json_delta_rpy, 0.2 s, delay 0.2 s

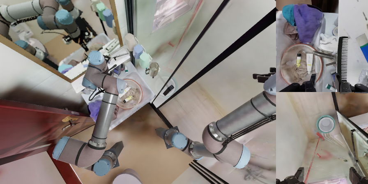R 262 -674 842, 46 1 -89, -2 100 1, 88. L 619 65 500, 6 3 -100, 94 34 6, 40. Camera 228 -50 1459, 20 -7 -98, -31 -95 0

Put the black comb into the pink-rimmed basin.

{"left": {"position": {"x": 0.7, "y": -0.2, "z": -0.7}}}
